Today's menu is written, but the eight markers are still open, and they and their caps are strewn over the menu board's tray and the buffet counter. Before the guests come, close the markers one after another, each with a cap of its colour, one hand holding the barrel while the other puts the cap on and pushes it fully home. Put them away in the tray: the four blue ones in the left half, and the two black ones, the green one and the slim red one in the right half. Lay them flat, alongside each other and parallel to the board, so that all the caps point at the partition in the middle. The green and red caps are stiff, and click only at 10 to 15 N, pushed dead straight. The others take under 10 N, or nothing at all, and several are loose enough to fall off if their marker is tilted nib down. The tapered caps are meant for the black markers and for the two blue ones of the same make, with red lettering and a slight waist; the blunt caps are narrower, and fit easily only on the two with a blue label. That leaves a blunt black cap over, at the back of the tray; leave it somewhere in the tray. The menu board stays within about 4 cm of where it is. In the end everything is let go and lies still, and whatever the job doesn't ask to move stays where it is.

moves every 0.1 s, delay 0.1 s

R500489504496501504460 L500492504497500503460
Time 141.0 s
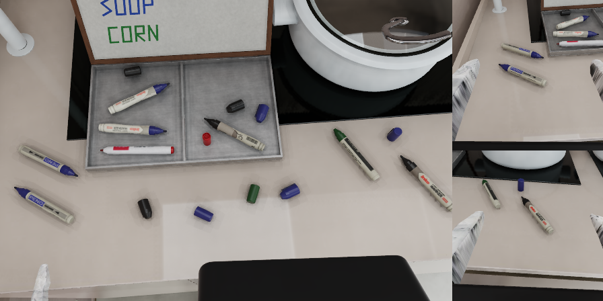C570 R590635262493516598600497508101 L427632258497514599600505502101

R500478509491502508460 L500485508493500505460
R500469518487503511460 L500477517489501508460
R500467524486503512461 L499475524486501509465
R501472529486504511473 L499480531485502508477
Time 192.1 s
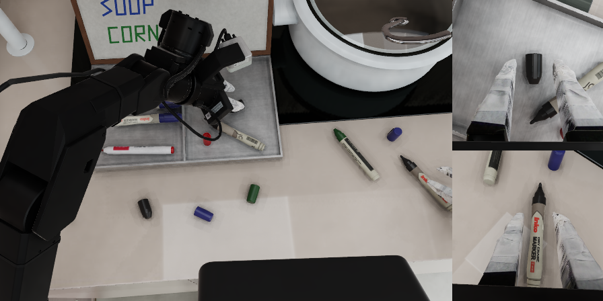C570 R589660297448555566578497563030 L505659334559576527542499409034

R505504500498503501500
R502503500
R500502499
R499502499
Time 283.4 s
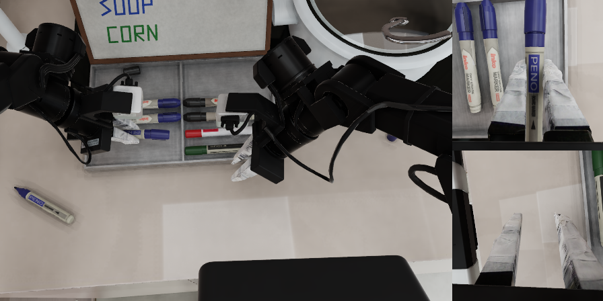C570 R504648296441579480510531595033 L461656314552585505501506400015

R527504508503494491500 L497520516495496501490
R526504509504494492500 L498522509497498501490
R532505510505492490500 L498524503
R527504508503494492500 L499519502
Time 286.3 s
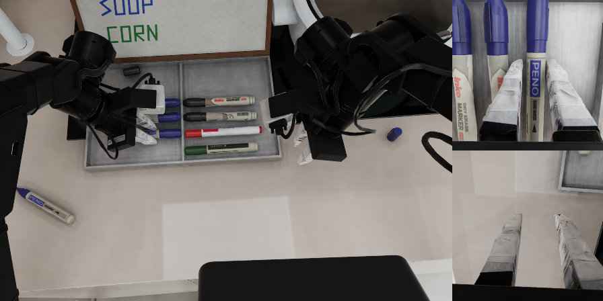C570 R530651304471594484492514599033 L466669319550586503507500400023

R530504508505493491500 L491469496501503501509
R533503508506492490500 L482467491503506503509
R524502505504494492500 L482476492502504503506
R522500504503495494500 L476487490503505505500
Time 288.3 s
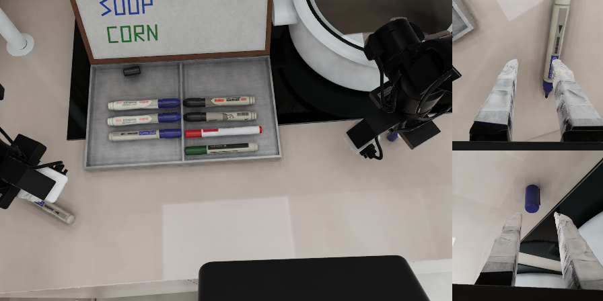C570 R574659318522597512451500587033 L423659291517598493457501410032

R508501501502499498500 L490503495501502502500
R506501502502498499500 L491502496
R506501501502499499500 L492502496500501502500
R506501501502499498500 L491502496
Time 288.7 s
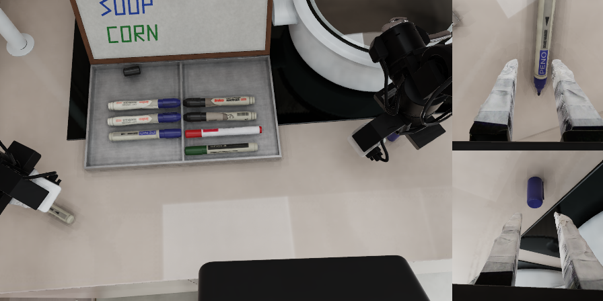C570 R577660319524596515449500586033 L420661289514599493454500411032

R506501501 L492502496501502501500
R504500501 L494501497
L496500498
L497499500
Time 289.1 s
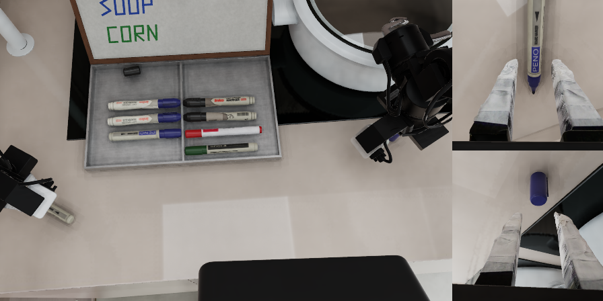C570 R579661320526595516448500585033 L419661287513599493453500412032

L498500500
L498500500
L498500500
hold
hold
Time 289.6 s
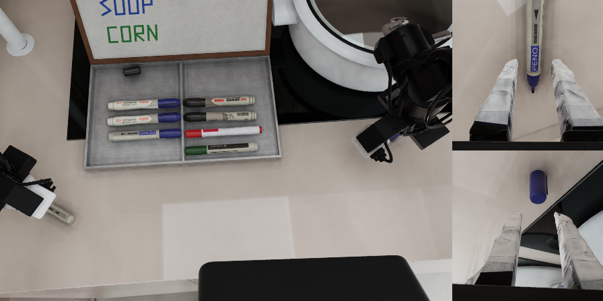C570 R579660320526595516448499585033 L418662287513599494453500412032

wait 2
R500509499500499499500 L499508500
R500518499 L498517500
R500522498 L499521498
R500521499 L500521497
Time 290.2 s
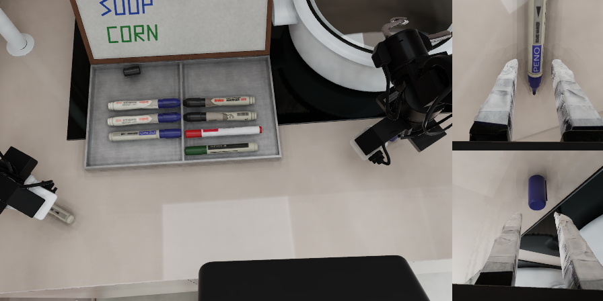C570 R579663320526595518447498585033 L418665288513599495453502412032

R500518499 L500517498
R500515498 L500514498
R500509499 L500509499
R501505499 L501505499
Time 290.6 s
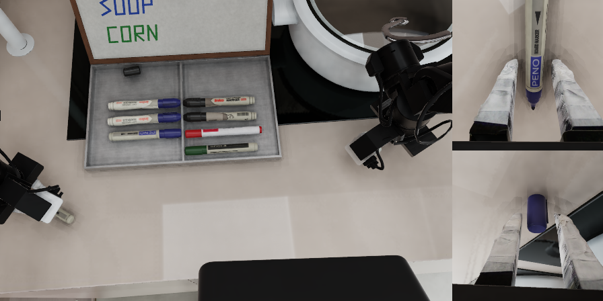C570 R579669320526595518447498585033 L417670288513599495453501412032

R500503500499500500467 L501502500499500500467
R500503499499500500467 L501501499499500500467
R501502499499500500481 L501501499499500500482
R501502500499500500484 L501501500499500500485
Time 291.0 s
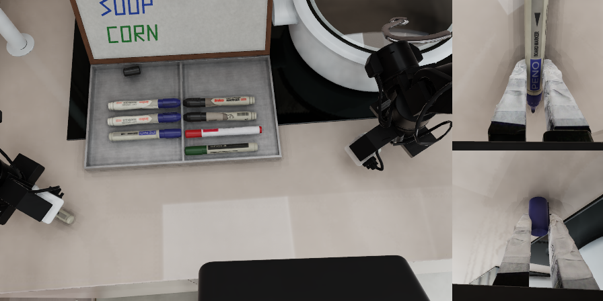C570 R579669320526595518447499585017 L417671287513599494453501412015

R500502500500500500484 L500501500500500500485
R500502500500500500484 L500501500500500500485
R500495499 L500488499
R500488499 L500475499
R500477500 L501466502500494501490
R499469502 L503462505502489502490
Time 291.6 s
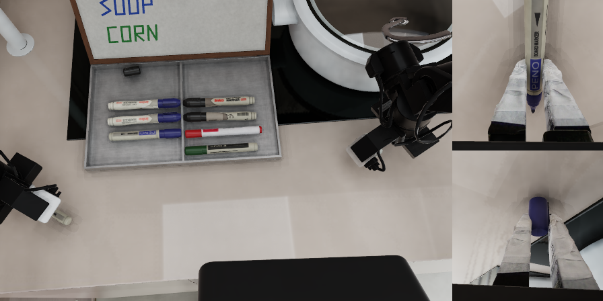C570 R580668319527595515447501585017 L418666286513599491454498411015

R487469500502502505490 L504472505502485503490
R476474496501504510490 L505483505501483504490
R469484493499503512490 L507492503500482503490
R468489492499503512490 L508496503500482502490
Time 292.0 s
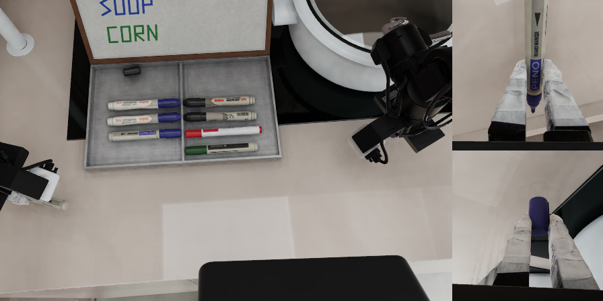C570 R573659317517598512451497587017 L419658288510599494481496402015

R468493491500504512490 L508497502500483503490
R468495491500503512490 L508497502500483503490
R469495490500503512490 L508497502501483502490
R469496490499504512490 L508498502501482502490
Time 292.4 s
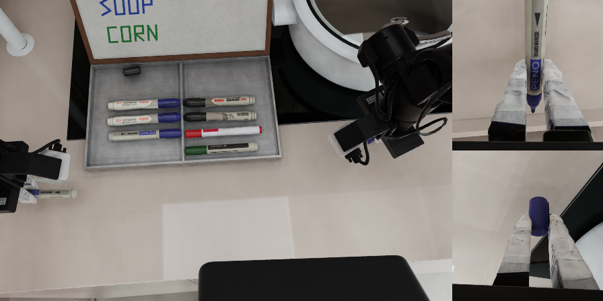C570 R563658314503599510457493590017 L421657288508599494505494400015

R468496490499503512490 L508498502500482503490
R468495491500503512490 L508497502501483503490
R469495490499503512490 L508497502501483502490
R469494490499503512490 L508496502501483502490
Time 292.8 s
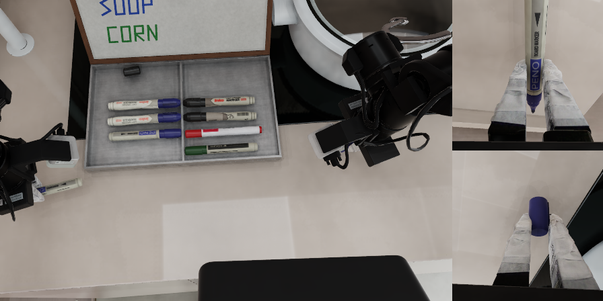C570 R549658309485599506465489593017 L424657289506600496536494407015

R468495490500504512490 L508497502501482502490
R468494489500504512490 L508497502501482502490
R468494489499503512490 L508496502501483502490
R468494489499503513490 L509496502501483502490
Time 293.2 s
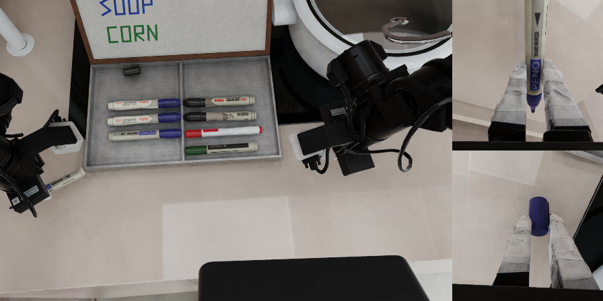C570 R539657306471596505473487595017 L426657289504600496558495419015

R468494490499503513490 L509496502502482501490
R469494489499503512490 L509496502502482501490
R468494489500504512490 L508495502502482502490
R468494489500503512490 L508495502502483502490
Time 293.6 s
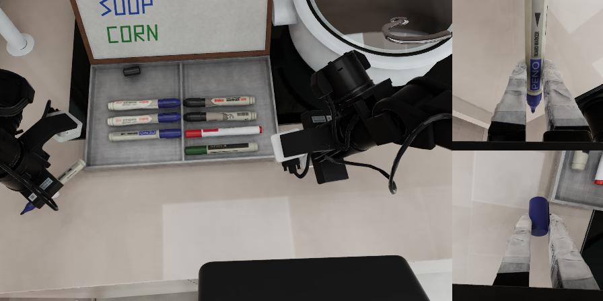C570 R526657302456590505482486597017 L428656289502600497579497439015

R468494488499503513490 L509495502502483501490
R469494489499503513490 L509496502502483501490
R469494488499503512490 L508496502502482501490
R469493488499503512490 L508495502502482501490
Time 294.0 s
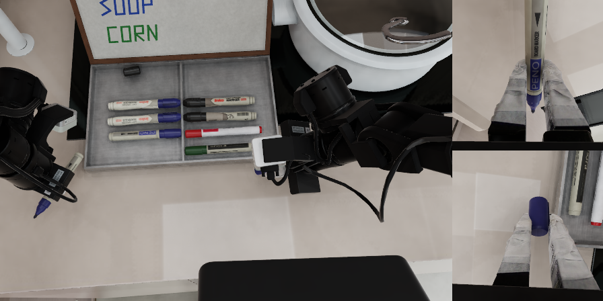C570 R514656298442581505490487599017 L431655290500600498593500463015

R468494488499503513490 L508495502502482501490
R469495488499503513490 L509495502502483501490
R469496487499503512490 L509496501502483501490
R469497487499503512490 L509496501502482501490
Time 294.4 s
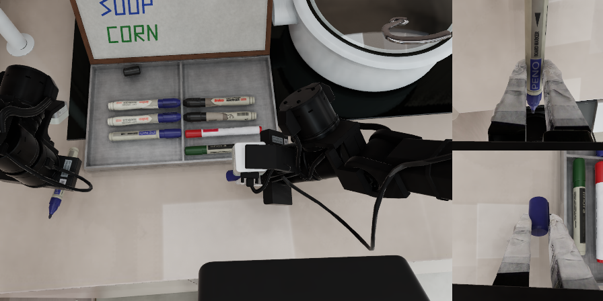C570 R502653294429570508499488599017 L433654291498600500599502490015

R469499486499503512490 L508496501502482501490
R469500487498503512490 L508496502503483501490
R469500487498503511490 L508497502503483501490
R470500487499503511490 L509497501503482501490
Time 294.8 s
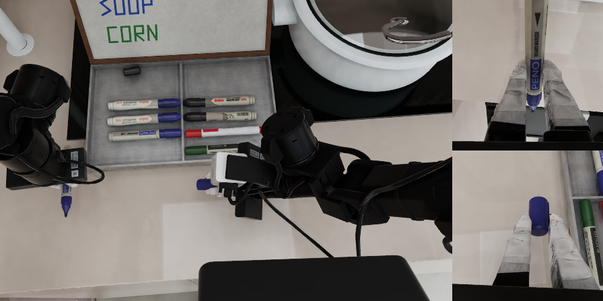C570 R490653290418557510507492599017 L436654291495600501598504518015

R469499486499503512490 L509496501503482501490
R469500487498503512490 L509497502503483500490
R469501487498503512490 L508497502503483500490
R469501488499504512490 L508498502503482501490
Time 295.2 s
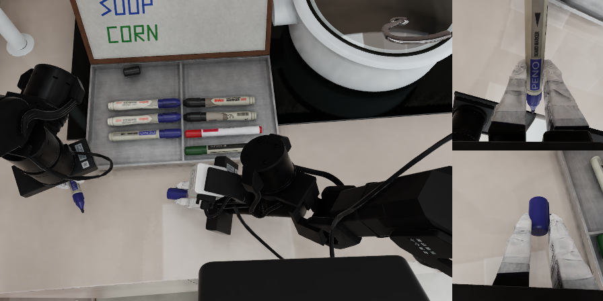C570 R478652286411543514514496599017 L439653292493600503589505545015

R470500491499503510490 L508498502503482501490
R474500494499501507490 L508499501502485500490
R481498499500501505490 L506499500501491500490
R487495501501500503490 L506499501502489500490
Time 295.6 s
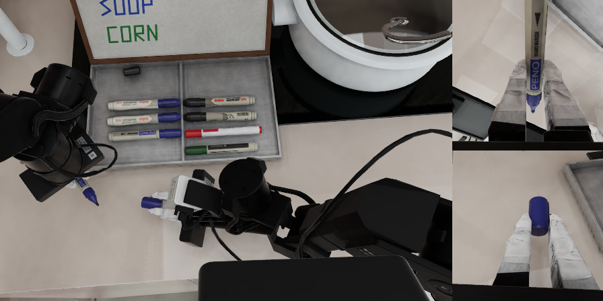C570 R468654283407533517518501598017 L441653293491600504575504566015

R490495502 L506499501503483500490
R493495501 L508500501503482500490
R496496500 L509500501503483500490
R498497498 L510499499502489500490
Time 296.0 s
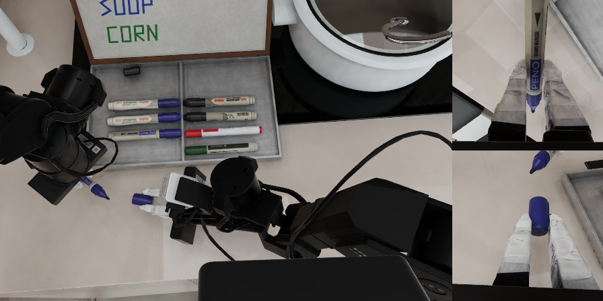C570 R466653284407532517518501598017 L443653293489599505557502582015

R498497498 L510499498501495500490
R498497498 L510499497501497500490
R498497498 L509499496501498500490
R499497498 L509499496501498499490
